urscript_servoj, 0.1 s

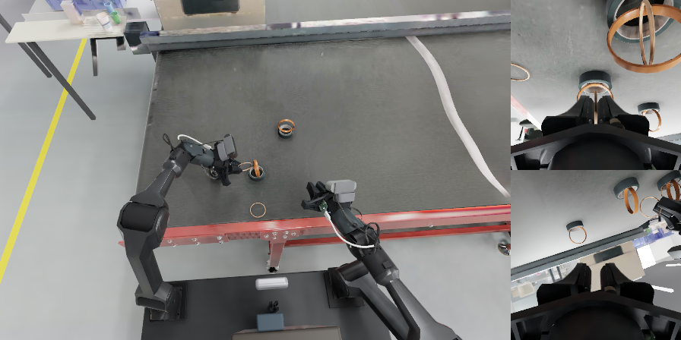R joints 18 39 -22 0 12 21, 245 -208 175, 88 26 -39, -13 93 33, 10. L joints -12 113 -85 -47 56 90, 393 25 81, 10 -66 -74, 99 13 2, 3. Camera -96 -6 936, 48 -3 -87, -11 -99 -2
servoj([0.3170, 0.6775, -0.3898, -0.0035, 0.2086, 0.3734]) # right
rq_move(225) # right
servoj([-0.2105, 1.9784, -1.4799, -0.8248, 0.9715, 1.5770]) # left
rq_move(247) # left

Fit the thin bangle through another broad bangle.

rq_move(227) # right
servoj([-0.2308, 2.0042, -1.4672, -0.8410, 0.9341, 1.5902]) # left
rq_move(255) # left
